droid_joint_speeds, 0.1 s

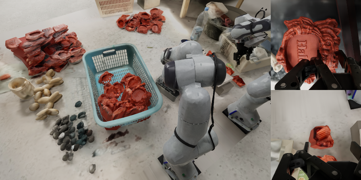R joints -16 -6 -15 -139 -20 102 -12, 242 -542 200, -58 -3 -82, 13 98 -13, 87. L joints -10 22 -29 -119 17 138 -66, 457 -57 111, 0 0 -100, -27 96 0, 40. Camera -19 605 1035, 48 -30 -82, -53 -85 0

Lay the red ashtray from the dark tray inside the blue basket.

[-0.02, -0.01, 0.02, -0.01, 0.00, 0.00, -0.03, 0.00, 0.00, 0.00, 0.00, 0.00, 0.00, 0.00, 0.00, 0.99]
